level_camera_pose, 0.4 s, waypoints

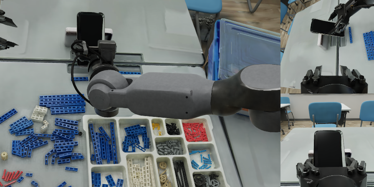R 23 770 746, -17 40 90, 98 0 19, 83. L -174 694 648, 41 73 54, 21 50 -84, 47. Camera 864, 18 79 59, 98 -22 0
R506692437483540590598500519083 L457673412541573554521550416047

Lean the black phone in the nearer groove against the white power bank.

R504692437483538591598500518042 L455672410541573554521550416048
